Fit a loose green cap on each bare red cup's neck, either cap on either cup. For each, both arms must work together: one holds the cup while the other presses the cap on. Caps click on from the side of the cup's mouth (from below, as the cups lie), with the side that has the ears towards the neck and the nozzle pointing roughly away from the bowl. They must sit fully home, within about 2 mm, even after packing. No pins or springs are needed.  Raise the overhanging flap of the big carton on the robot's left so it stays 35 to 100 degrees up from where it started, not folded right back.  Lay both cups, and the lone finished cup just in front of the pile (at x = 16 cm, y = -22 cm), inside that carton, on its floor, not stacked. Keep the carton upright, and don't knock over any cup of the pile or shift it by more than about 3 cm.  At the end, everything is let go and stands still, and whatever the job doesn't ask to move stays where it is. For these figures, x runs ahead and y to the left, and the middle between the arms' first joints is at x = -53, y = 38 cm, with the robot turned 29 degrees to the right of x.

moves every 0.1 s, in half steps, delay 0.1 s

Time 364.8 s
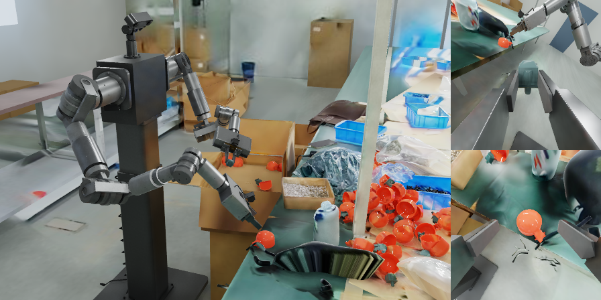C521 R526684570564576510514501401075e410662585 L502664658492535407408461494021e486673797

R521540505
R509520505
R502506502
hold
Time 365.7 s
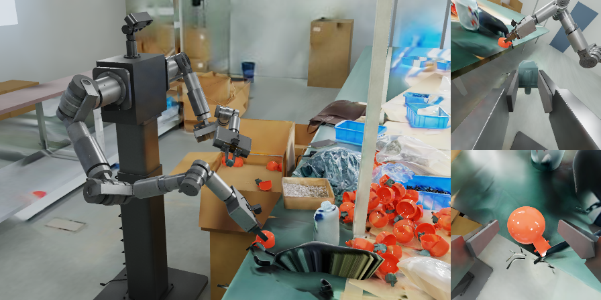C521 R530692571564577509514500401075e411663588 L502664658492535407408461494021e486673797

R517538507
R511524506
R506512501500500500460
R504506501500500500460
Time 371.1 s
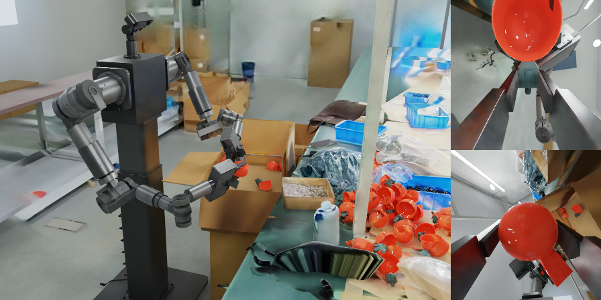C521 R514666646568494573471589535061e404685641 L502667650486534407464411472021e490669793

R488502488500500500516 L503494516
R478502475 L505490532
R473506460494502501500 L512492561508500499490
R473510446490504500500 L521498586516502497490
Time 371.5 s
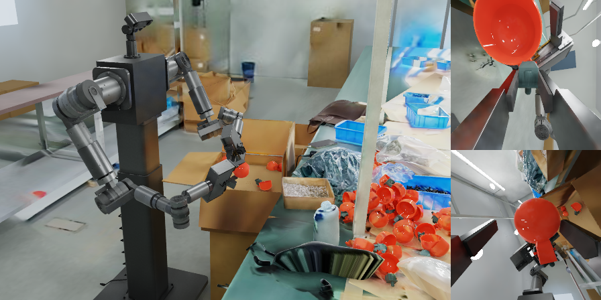C521 R511666644567494574470589534080e403685640 L502666654486535407464411472021e492668796

R510514450471508497500 L533520602535508492490
R547520456454512493500 L543544612551514491490
R580520458438516490500 L550546617557514488490
R598522455427518490500 L552546619559514486490e558428506
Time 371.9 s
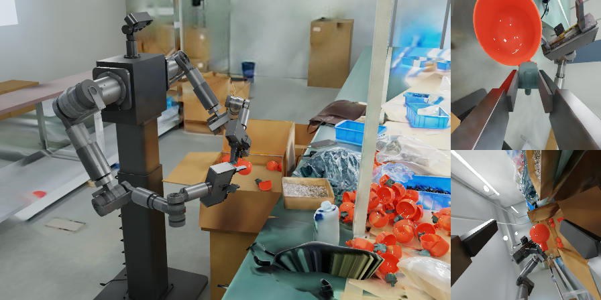C521 R518671633574514566475597507080e405684632 L508674679481565426456427447021e505658805

R606520456423520489500 L552546619557514488490e541438493
R610520455421520489500 L548542614555514491490
R608522457421518491500 L550542615555514491490
R608520457421520489500 L552542617553512489490
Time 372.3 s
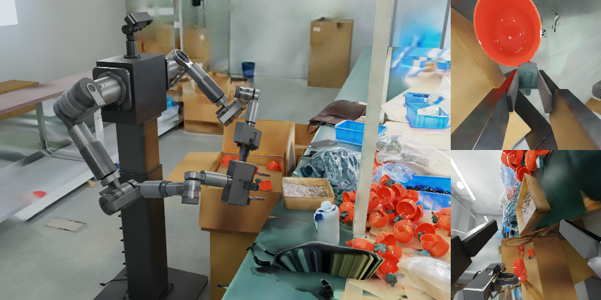C521 R541677622584539537479587455080e412680628 L518685704480591463445458428021e513645805

R609520459421520489500 L550542615551512489490e507476479
R607522464421518491500 L548544614551512491490e495494472
R608520468428516492500 L531556588542510495490
R606522470434514491500 L527568577536510496490
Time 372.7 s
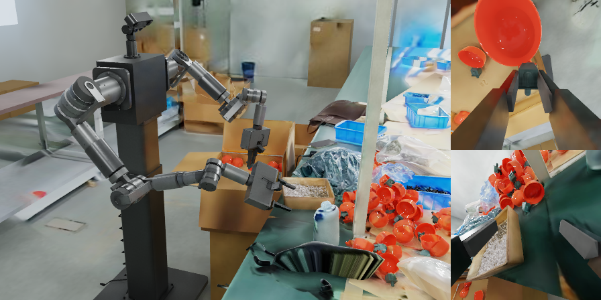C521 R564683611590544498474550418080e421675629 L528696728485599499436490423021e515641802

R600526479457508495500 L519586552524506498490e473542484
R593532488477504498500 L511602527512502498490e459564485
R569520488492502499500 L489600508
R546514494 L490586504
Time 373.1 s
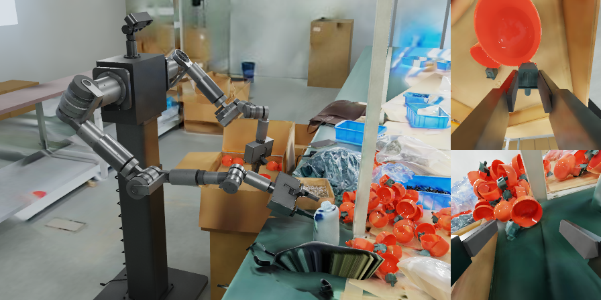C521 R581689607590540485471532410080e431667630 L531714735487599511434500425021e510648799

R524502496 L496558503e472536489
R506500499 L496536503e471532487
L491518497
L496506499
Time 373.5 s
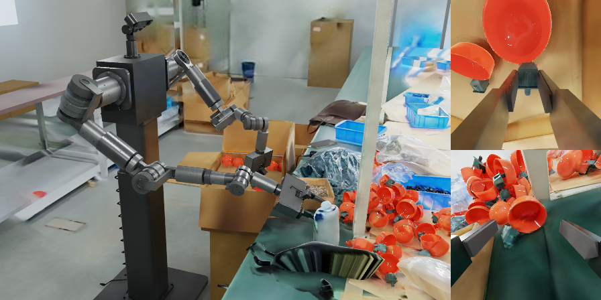C521 R584690607590540485471532410080e435663629 L531722735488599511434500425021e506653798

hold
hold
hold
hold
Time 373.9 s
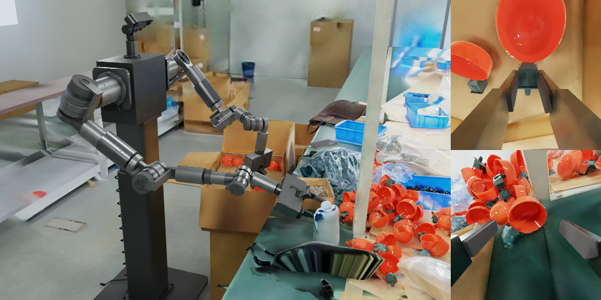C521 R584689607590540485471532410080e435663629 L531723735487599511434500425021e506654798

hold
hold
R508506501500504500500 L500498500500500500524
R516512499500508500500 L500498500500500500524
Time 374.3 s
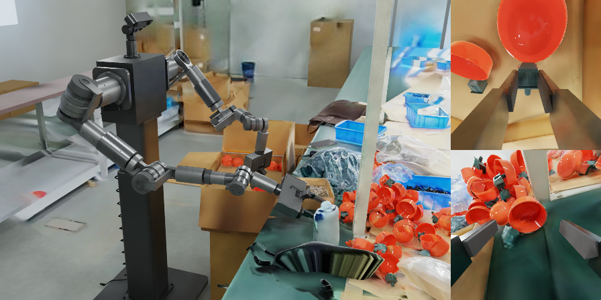C521 R585690607590540484470532410080e436662629 L531723735487599511434500425027e506653798

R531514501500506500500 L500484498500500500511
R540516497 L500472500
R534510494 L502438500e503492491
R521504494 L502412500e506484489
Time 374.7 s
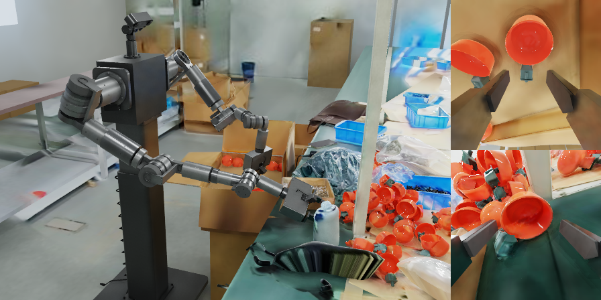C521 R591694606590540481467532411080e442655630 L531717736487598512434500425044e507652797

R512500498500500500460 L499402492
R506500499500500500460 L501400496
R504498499500500500460 L503426495
R502500500500500500460 L505454495
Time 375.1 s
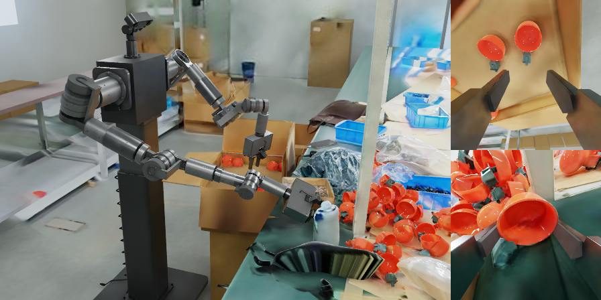C521 R593694606590540481467532411061e445650629 L530700735487599511434500425044e509648796

R500498500500500500460 L502480500
R500500500500500500460 L502492500
hold
hold
